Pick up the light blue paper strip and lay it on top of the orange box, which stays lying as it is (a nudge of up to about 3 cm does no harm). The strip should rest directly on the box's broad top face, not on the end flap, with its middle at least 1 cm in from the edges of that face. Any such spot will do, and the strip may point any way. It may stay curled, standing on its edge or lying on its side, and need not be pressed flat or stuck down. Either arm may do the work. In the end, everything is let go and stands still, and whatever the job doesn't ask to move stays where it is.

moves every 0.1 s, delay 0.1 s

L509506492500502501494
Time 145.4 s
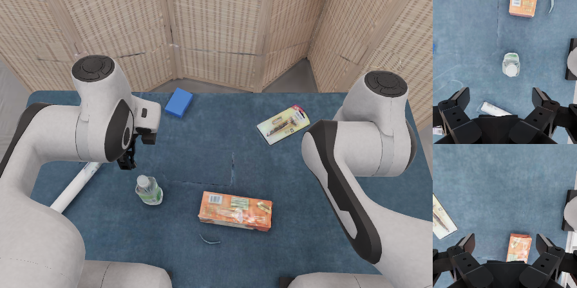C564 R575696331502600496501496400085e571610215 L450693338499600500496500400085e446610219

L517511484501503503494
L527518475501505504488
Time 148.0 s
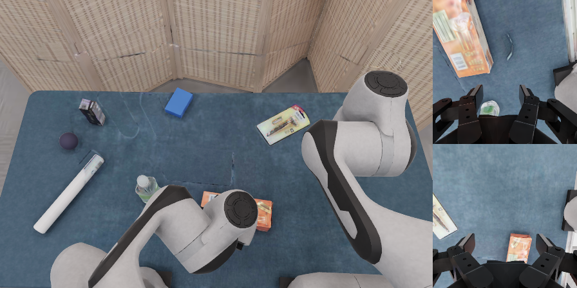C564 R575696331502600496501496400085e571610215 L495730298477597512463502407050e437615212

L516545480499501503500
L511538484
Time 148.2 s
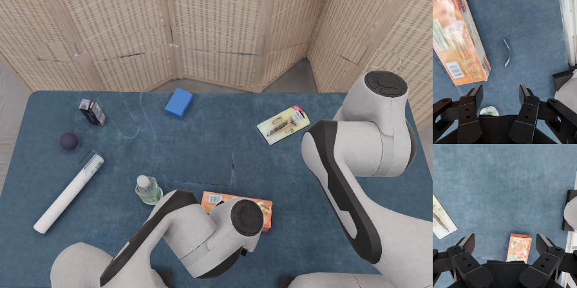C564 R575696331502600496501496400085e571610215 L497735296476596513461502408050e441612215

L506538487497499501500
L503535490497498500500
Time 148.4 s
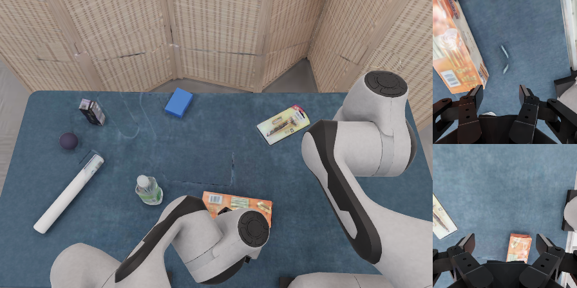C564 R575696331502600496501496400085e571610215 L499740293475596514460502409050e445610219

L502534493497498500500
L500531493498498500500
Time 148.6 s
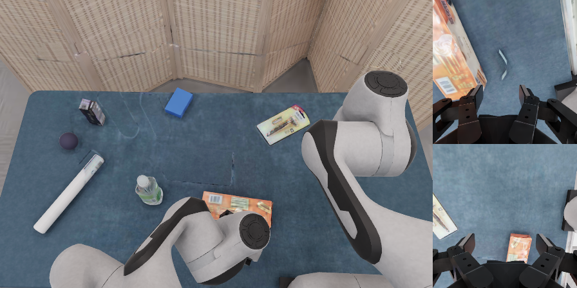C564 R575696331502600496501496400085e571610215 L500744293475596513460502409050e448608223

L499528494
L498521495
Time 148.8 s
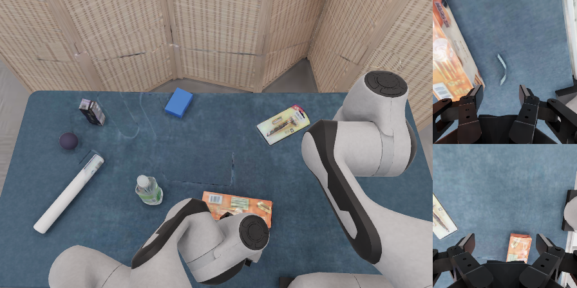C564 R575696331502600496501496400085e571610215 L501748292476596512460501408050e452607227

L496518497
L495516499
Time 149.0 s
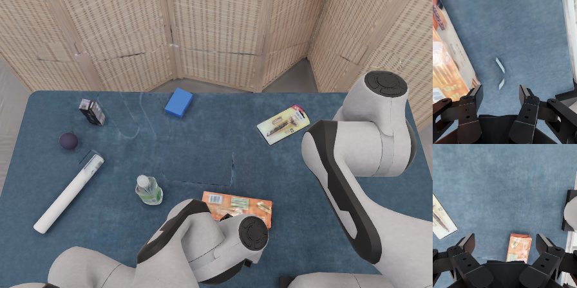C564 R575696331502600496501496400085e571610215 L501750291476596511461501408050e454606229

L495516500
L494516499
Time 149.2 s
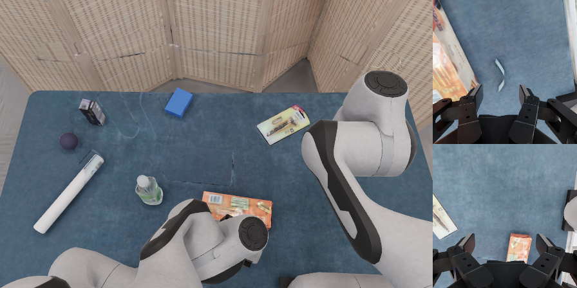C564 R575696331502600496501496400085e571610215 L501751291476596511461501408050e456606231

L494517499
L494515498
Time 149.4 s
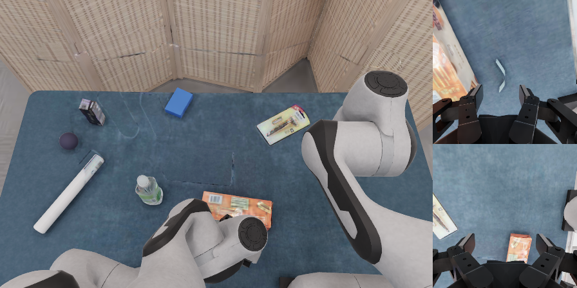C564 R575696331502600496501496400085e571610215 L500753292476596512461501408050e457606233

L495512497
L496509497
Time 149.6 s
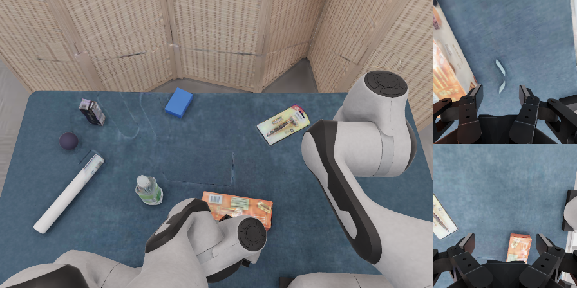C564 R575696331502600496501496400085e571610215 L500754292475596511461501408050e459605234

L496507497
L497506498
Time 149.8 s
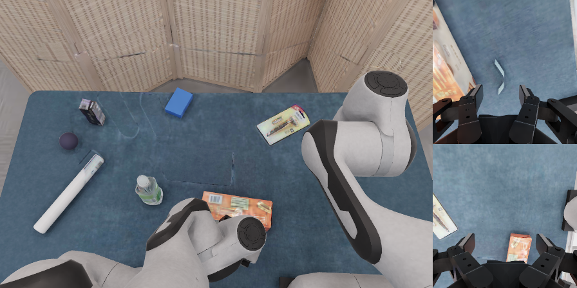C564 R575696331502600496501496400085e571610215 L500755292475596511461500408050e459605235

L497506498
L497506498
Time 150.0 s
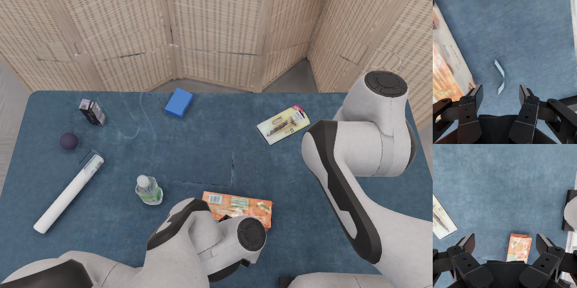C564 R575696331502600496501496400085e571610215 L500755292475596511461501408050e459605236

L497505498
L498503499
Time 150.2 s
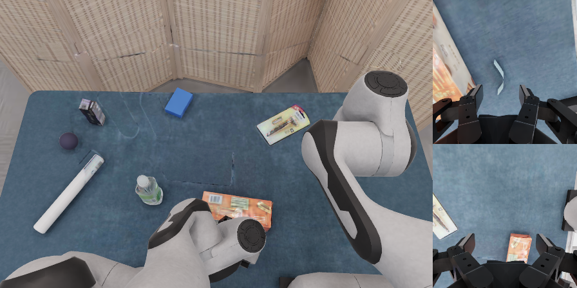C564 R575696331502600496501496400085e571610215 L499756291475596511461501408050e460605236

hold
hold
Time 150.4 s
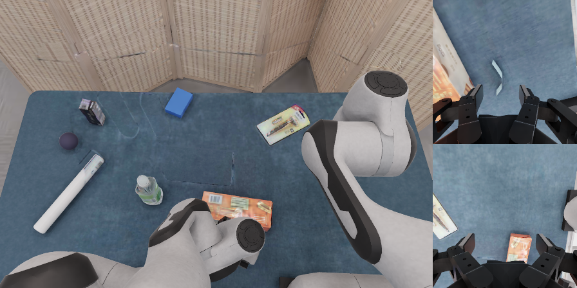C564 R575696331502600496501496400085e571610215 L499756291475596511461500408050e461605237

hold
hold
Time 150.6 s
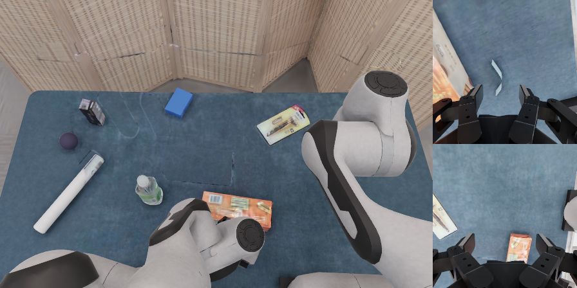C564 R575696331502600496501496400085e571610215 L499756291475596510461500408050e461605238

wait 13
L499505502
L498511503
L497517503
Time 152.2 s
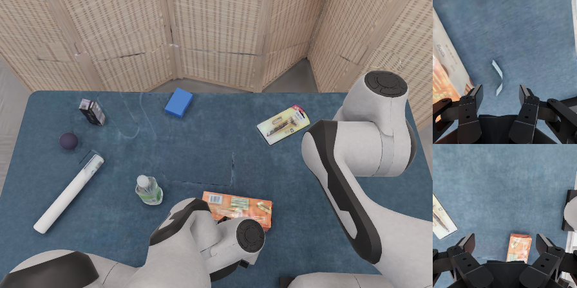C564 R575696331502600496501496400085e571610215 L499756292475596512461501408050e461605238

L495523500
L495525495495499500500
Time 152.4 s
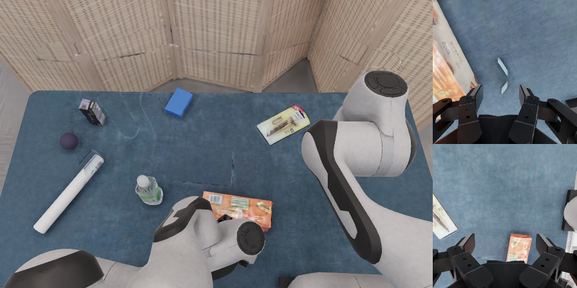C564 R575696331502600496501496400085e571610215 L499757294474595516460504409050e463605239

L496526491494499499500
L499522490493499498500
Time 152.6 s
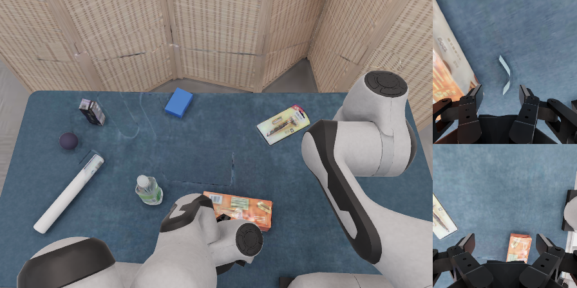C564 R575696331502600496501496400085e571610215 L497760295473595517459505409050e467605243

L502518490493498497500
L504513491494498497500
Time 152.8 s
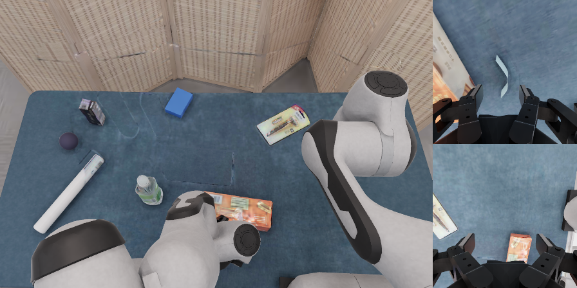C564 R575696331502600496501496400085e571610215 L496763295472595516459504409050e469605248

L506509492495498497500
L508505493496498497500
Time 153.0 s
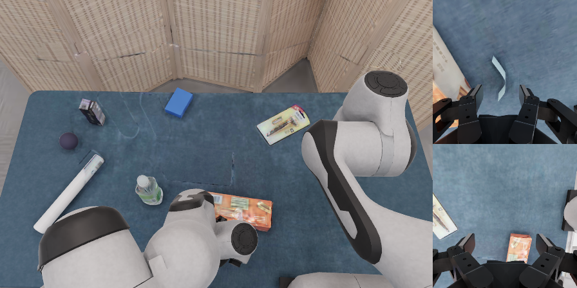C564 R575696331502600496501496400085e571610215 L495765294473595515459502409050e471605252

L509502494496499498500
L509501494496499498500
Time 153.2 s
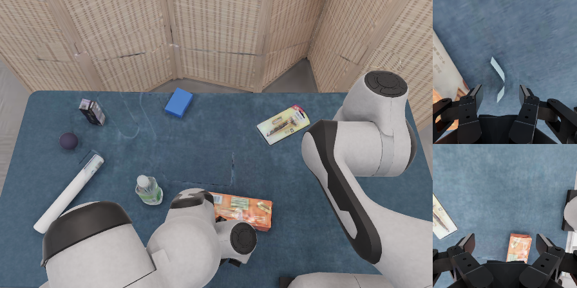C564 R575696331502600496501496400085e571610215 L495766294473595514459502409050e471605253

L508501494496499498500
L507501494496499498460
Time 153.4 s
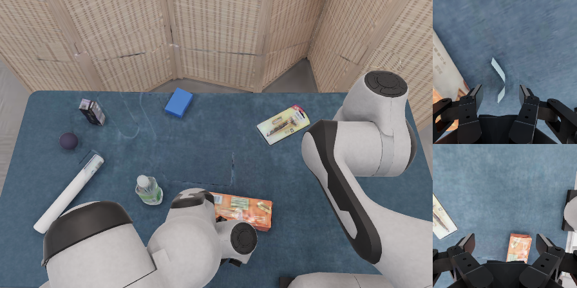C564 R575696331502600496501496400085e571610215 L495766294473595514459502409050e471605253

L506501494497499498460
L504501495497499499460
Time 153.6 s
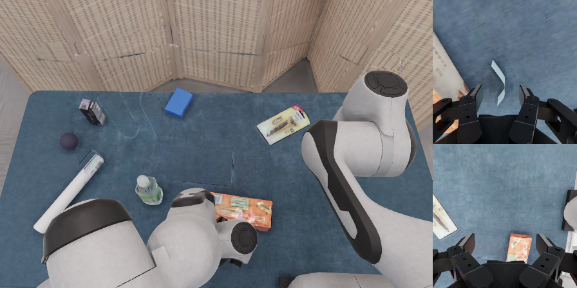C564 R575696331502600496501496400085e571610215 L496766293474596513459501409042e471605254

L502500497498499499465e496499509
L500500499499499500481
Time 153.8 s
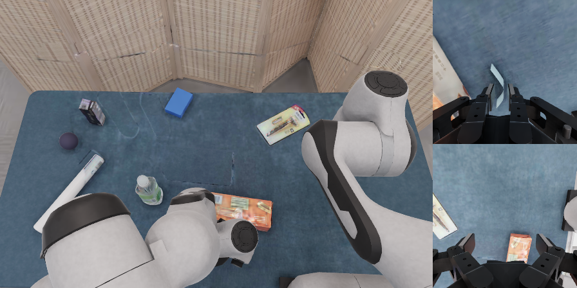C564 R575696331502600496501496400085e571610215 L497766293475596511460500408015e470605256

L499500500500500501490
L498500502
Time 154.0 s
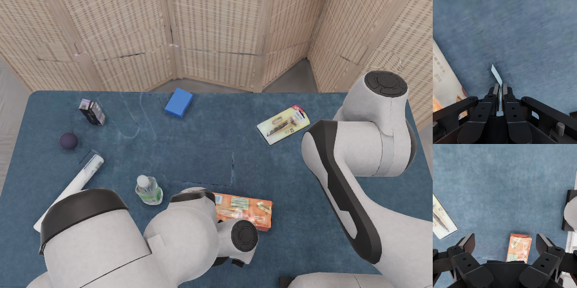C564 R575696331502600496501496400085e571610215 L497766292475596510460500408003e470605257

L498500502
L498500502
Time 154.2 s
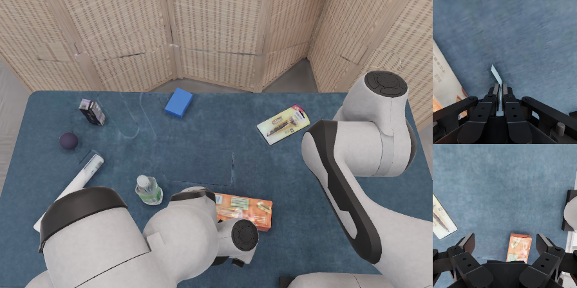C564 R575696331502600496501496400085e571610215 L497766292475596510460499408004e469605258

L498500502
L498500502
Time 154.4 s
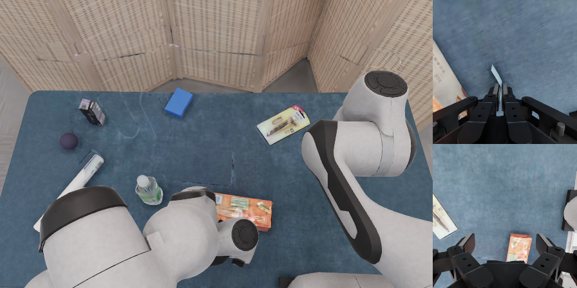C564 R575696331502600496501496400085e571610215 L497766292475596510460499408004e469605258

L498500502
L498499502
L498494502
L498489502
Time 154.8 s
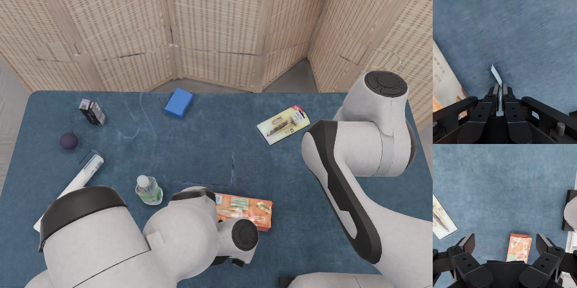C564 R575696331502600496501496400085e571610215 L497766292475596510460499408004e469605258

L498478501
L499468499
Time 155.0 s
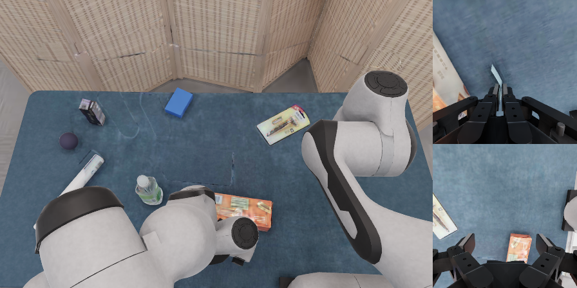C564 R575696331502600496501496400085e571610215 L497765292474596509462499408004e468604257

L500461501503503500496e463501419
L501454508506504498496e455504410
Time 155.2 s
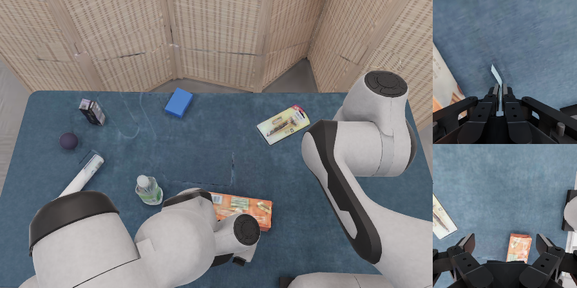C564 R575696331502600496501496400085e571610215 L496764290472596504464493407004e466604254

L502455513509504497496
L502461515509504496496
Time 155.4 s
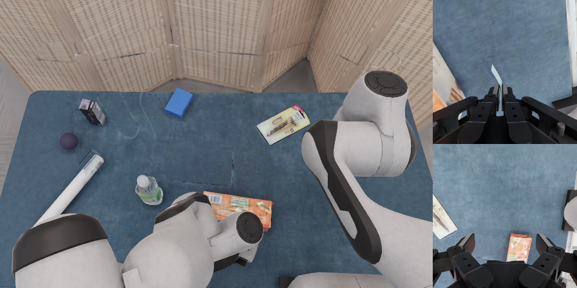C564 R575696331502600496501496400085e571610215 L497759289471596503463492407004e462604246

L499473513507503496496
L498483510505503496496
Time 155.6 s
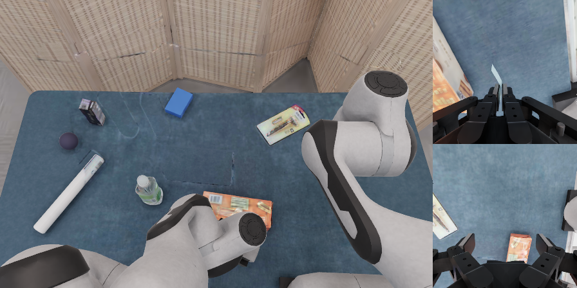C564 R575696331502600496501496400085e571610215 L497754290471596507463495407004e458604238

L498489506503502496496
L499492504502502497496
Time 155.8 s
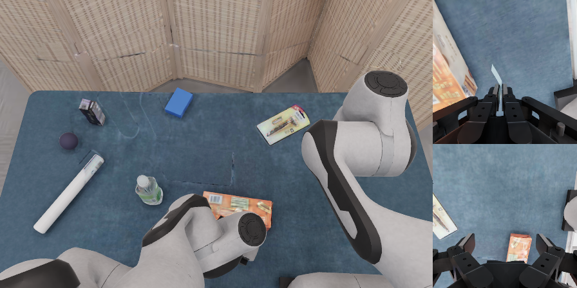C564 R575696331502600496501496400085e571610215 L497753292471595509462497407004e456605235

L501492503502502496496
L501492503502503496496
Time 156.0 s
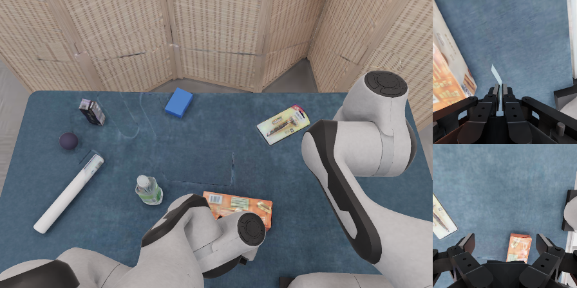C564 R575696331502600496501496400085e571610215 L496753292471595508462497407004e456605235

L501492504503502497496
L501492505504502497496
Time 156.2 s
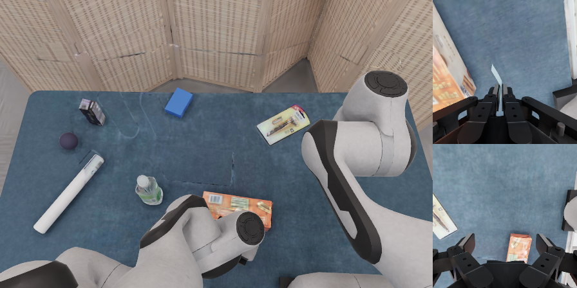C564 R575696331502600496501496400085e571610215 L497752291473596507462496408004e456605234

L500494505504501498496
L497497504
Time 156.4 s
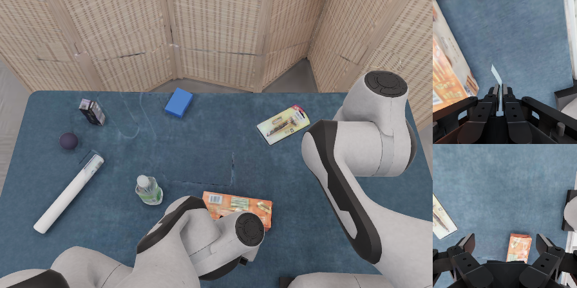C564 R575696331502600496501496400085e571610215 L498751292475596510460499408002e454605232

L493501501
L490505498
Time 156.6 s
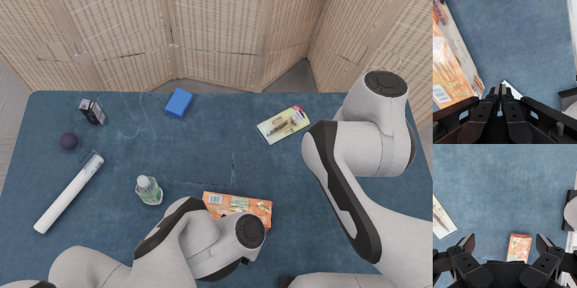C564 R575696331502600496501496400085e571610215 L499749293476596512460502409001e453606229

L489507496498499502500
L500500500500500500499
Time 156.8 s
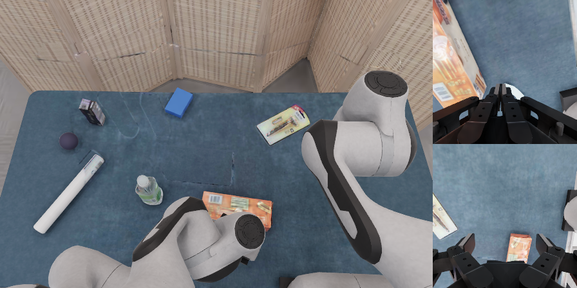C564 R575696331502600496501496400085e571610215 L499749293476596513460502409001e452606229

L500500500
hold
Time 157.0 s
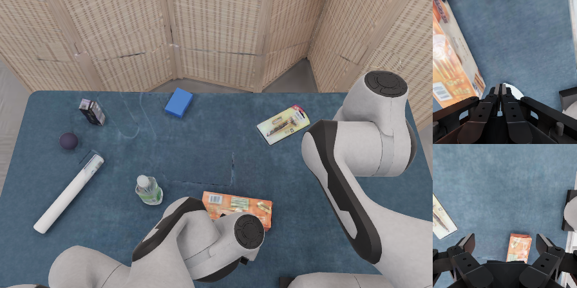C564 R575696331502600496501496400085e571610215 L499749293476596513460502409001e452606229

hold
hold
